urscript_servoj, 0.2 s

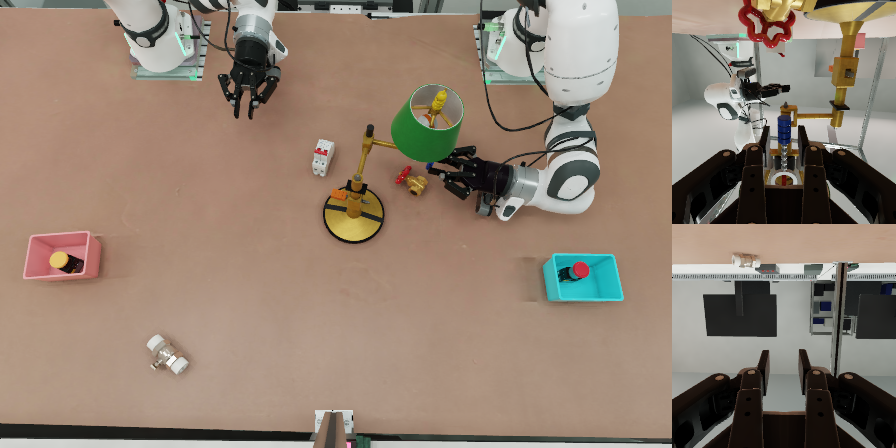R joints 45 7 34 -158 -98 93 -18, 328 -215 213, 99 -6 -12, 6 100 0, 29. L joints -36 47 35 -124 -96 62 -16, 417 229 142, -22 -97 4, 98 -22 1, 31. Camera 889 6 1027, -34 -1 -94, -1 100 0
servoj([0.7814, 0.1243, 0.5851, -2.7492, -1.7028, 1.6248, -0.3174]) # right
rq_move(171) # right
servoj([-0.6310, 0.8173, 0.6194, -2.1579, -1.6756, 1.0868, -0.2843]) # left
rq_move(165) # left

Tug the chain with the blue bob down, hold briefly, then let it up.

servoj([-0.5857, 0.8547, 0.6480, -2.1243, -1.6347, 1.0369, -0.2695]) # left
rq_move(164) # left
